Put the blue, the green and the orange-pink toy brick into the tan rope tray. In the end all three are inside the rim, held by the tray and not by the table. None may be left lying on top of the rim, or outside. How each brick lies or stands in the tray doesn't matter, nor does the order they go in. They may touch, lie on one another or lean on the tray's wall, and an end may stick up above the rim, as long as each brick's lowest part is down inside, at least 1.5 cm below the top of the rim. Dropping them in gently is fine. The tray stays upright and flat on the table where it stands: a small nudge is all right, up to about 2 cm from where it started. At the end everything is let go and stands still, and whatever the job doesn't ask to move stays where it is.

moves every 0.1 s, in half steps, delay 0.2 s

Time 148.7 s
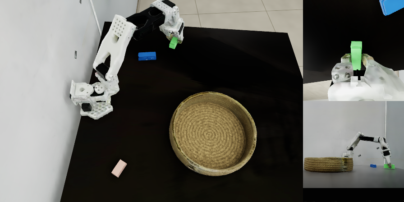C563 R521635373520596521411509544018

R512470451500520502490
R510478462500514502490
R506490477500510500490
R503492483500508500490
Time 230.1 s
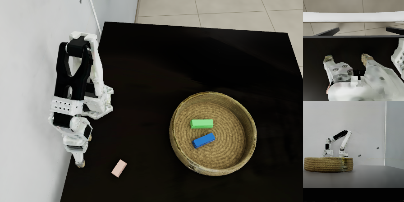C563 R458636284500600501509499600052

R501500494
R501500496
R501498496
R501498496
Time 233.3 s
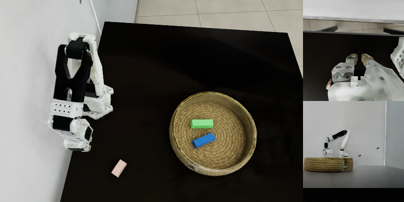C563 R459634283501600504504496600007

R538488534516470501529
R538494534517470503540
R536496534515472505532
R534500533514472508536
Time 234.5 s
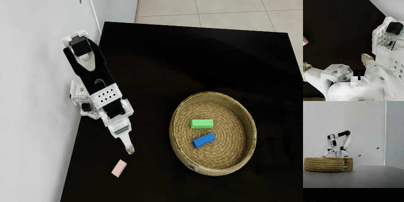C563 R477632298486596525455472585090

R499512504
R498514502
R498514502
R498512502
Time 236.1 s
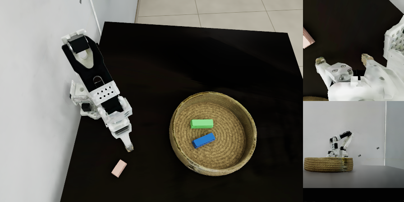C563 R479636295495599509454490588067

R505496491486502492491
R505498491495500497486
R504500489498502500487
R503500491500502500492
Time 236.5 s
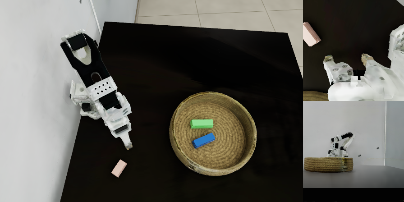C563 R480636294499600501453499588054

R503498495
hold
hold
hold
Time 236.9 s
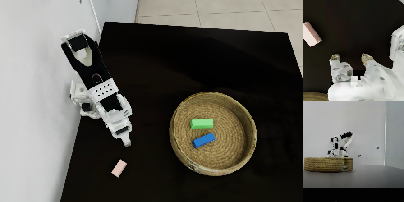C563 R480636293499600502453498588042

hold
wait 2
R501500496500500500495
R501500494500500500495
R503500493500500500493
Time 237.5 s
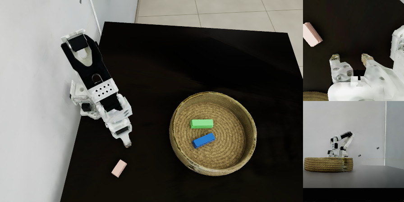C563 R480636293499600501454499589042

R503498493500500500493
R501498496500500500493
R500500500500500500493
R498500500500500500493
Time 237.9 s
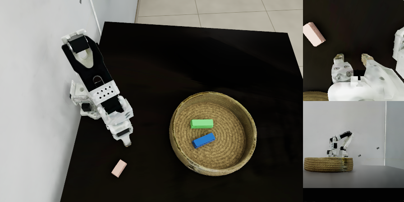C563 R481636292499600501454499589033

R498500500500500500493
R498500500500500500493
R498500500500500500493
R498500500500500500493
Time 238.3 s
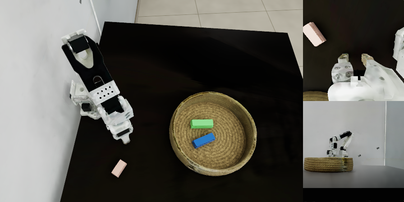C563 R481636292499600501454499589024

R498500502500500500493
R498502502500500500493
R500500500500500500494
R500500500500500500495
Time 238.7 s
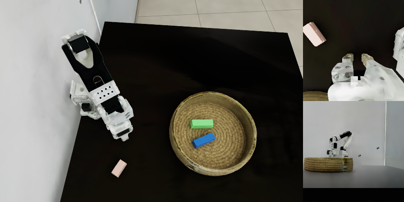C563 R481636291500600501454499589014

hold
hold
hold
hold
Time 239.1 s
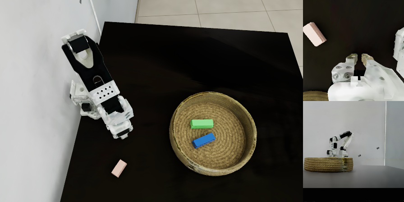C563 R481636291500600501454499589007

hold
R494488501505506503500
R488478502509514505500
R478474504511522506523
R471474507514526508523
R469480507516530507540
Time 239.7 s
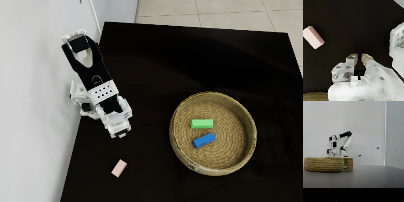C563 R480634292498600504458495590007

R467488508517530507537
R467496510519528505540
R467502510519526503536
R473510509516524501524
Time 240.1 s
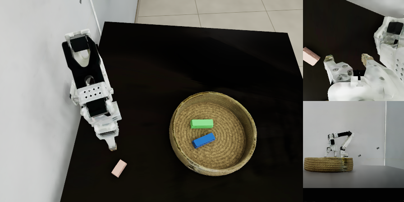C563 R472630293495598517481482597059

R479516508514520502511
R489510506510510500500
R496512503
R500516500
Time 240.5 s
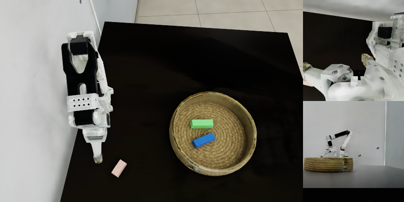C563 R467632295497596529498471596089

R500514502
R498514502
R498514502
R501512504
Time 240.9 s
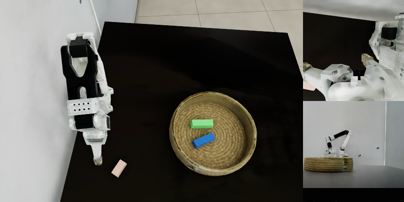C563 R467634294498596528499472596089

R501510504
R500510502
R500508502
R499504504
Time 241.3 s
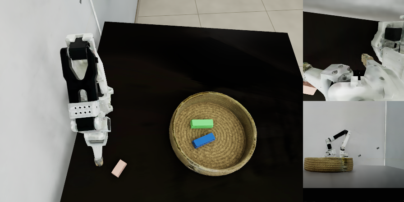C563 R467637294498596528499472596089

hold
hold
hold
R501498494487498498488
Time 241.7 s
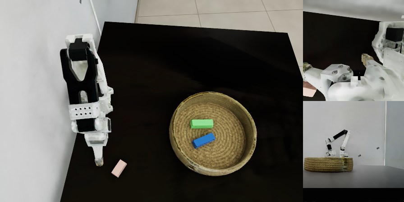C563 R467637294498596529499471596089

R500496486475498498488
R501494484471500497479
R501494484473502499486
R500496490486500498491
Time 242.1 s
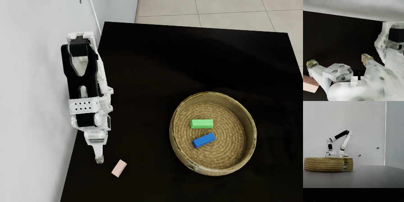C563 R467637293499598519498481598077

R501498492486500498486
R500496486479500498487
R500496490486500498491
R501498492494500499486
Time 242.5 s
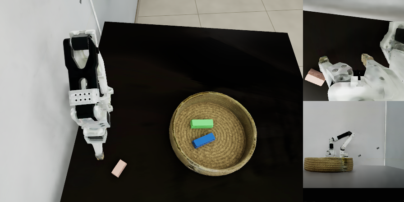C563 R467636290500600505498495600059

R500500488498500500488
R500500488500500500492
R499500496
hold
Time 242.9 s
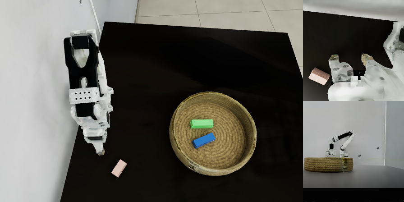C563 R467636289500600501498499600044

R499498496
hold
R501498496498500500495
R501498492498500500495
R501498492498500500493
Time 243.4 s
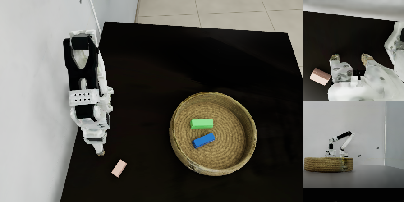C563 R467636289500600502498498600042

R501496492498500500493
R501498494498500500493
R499498496500500500493
R500498498500500500493
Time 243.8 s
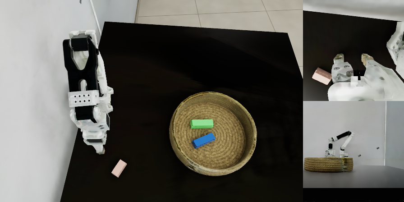C563 R467636288500600501498499600033

R500500500500500500493
R500500500500500500493
R500498500500500500493
R500498500500500500493
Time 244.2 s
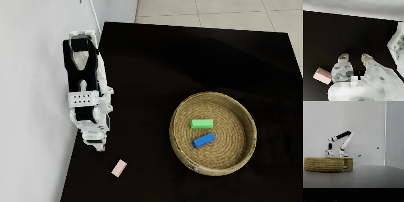C563 R467636287500600501498499600024

R500500500500500500493
R500500498500500500493
R500500500500500500494
R500500500500500500495
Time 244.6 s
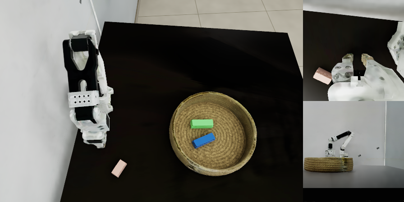C563 R467636287500600501498499600015

hold
hold
hold
hold
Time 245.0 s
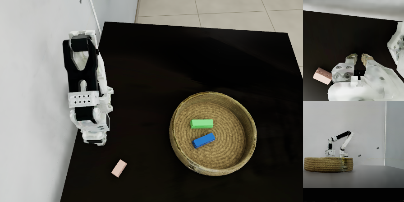C563 R467636287500600501498499600008

hold
R500494500500510500500
R498488500500518500500
R494484499500528500500
R491482497500536500500
R491484497498538500506
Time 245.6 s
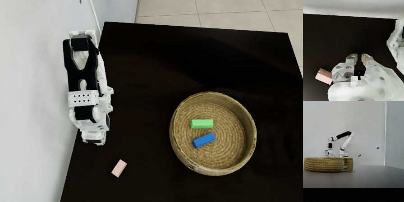C563 R467635287500600501503499600007

R491486497498536500506
R489486498500536500516
R489486498500538500513
R490490500500538500520
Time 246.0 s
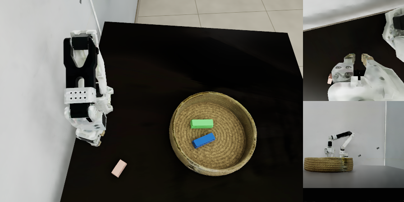C563 R465632287500600500532500595014

R488492500500538500513
R487490498500538500519
R488492500502538500513
R488494500502538500517
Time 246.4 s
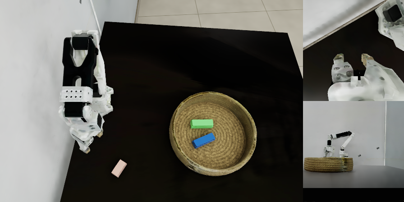C563 R463630286500600500557500582036

R488496500502538500510
R488498500502538500506
R488498500502538500500
R489500498500538500500
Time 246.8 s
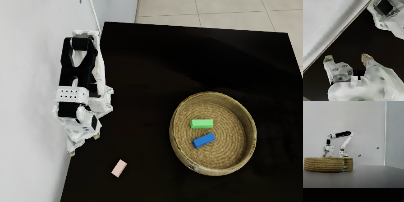C563 R460629285500600499578501563054

R489502498500538500500
R488504500502538500500
R487504498500536500500
R491506497500530500500
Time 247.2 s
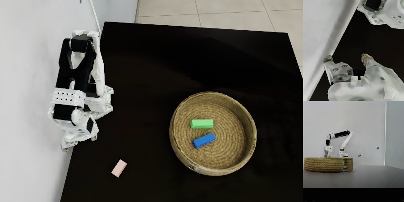C563 R458629286500600501592499539055

R493508497500526500500
R498514498500516500500
R500518500
R500516502
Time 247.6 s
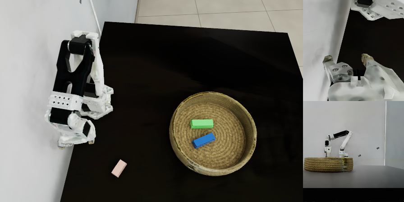C563 R456631285500600500598500520055

R500514502
R500514502
R501512504
R501512504
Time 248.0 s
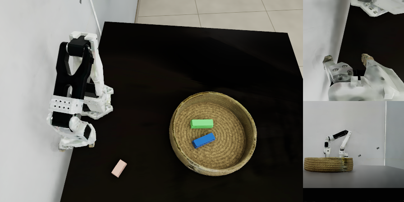C563 R456633284500600499598501519055

R500512502
R500508502
R501502504
hold
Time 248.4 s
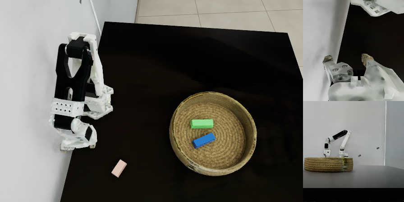C563 R456635284500600499598500519055

hold
R496502501502504500493
R492502501502508500493
R492500499500508500488
R491500497500508500492
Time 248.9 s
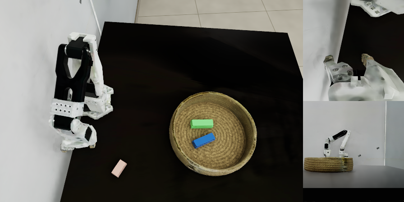C563 R456636284500600500599500517052

R493500497500506500495
hold
hold
hold
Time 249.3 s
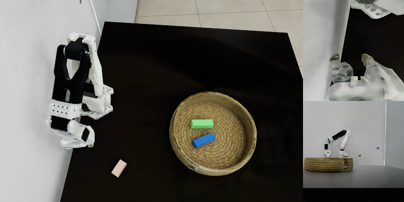C563 R455636285500600502599499513042

R498500498498502500495
R496500499500504500495
R494498499500504500493
R494498499500506500493
R496500501500504500493
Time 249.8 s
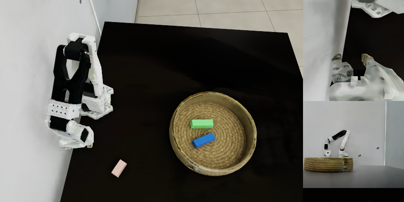C563 R454636285500600501599500511037

R500500500500500500493
R500500500500500500493
R500500500500500500493
R500500500500500500493
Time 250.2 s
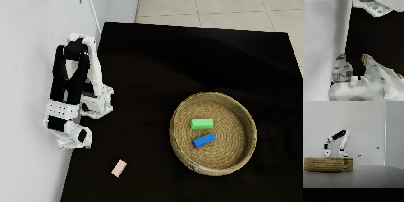C563 R453636285500600500600500509029

R502500500500500500493
R500500500500500500493
R500500500500500500493
R500500500500500500493
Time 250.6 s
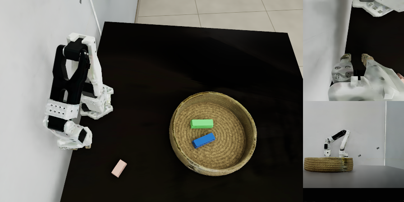C563 R453636285500600500600500509019

R500500500500498500494
R500500500500498500495
hold
hold
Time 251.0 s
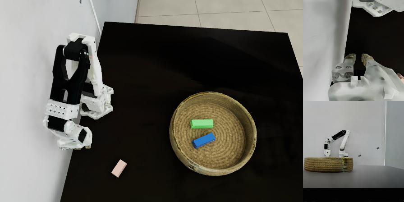C563 R453636285500600500600500509010

hold
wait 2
R500494502500490500507
R502486502500480500507
R502480502500470500505
